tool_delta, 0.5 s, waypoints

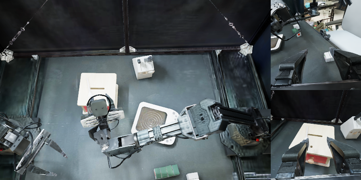R -132 811 374, -21 25 94, 97 -2 23, 44. L -251 813 127, 86 25 -44, -46 0 -89, 54. Camera 972, 0 89 45, 100 0 0

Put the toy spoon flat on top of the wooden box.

R455691559498459503501 L500500500500500500501
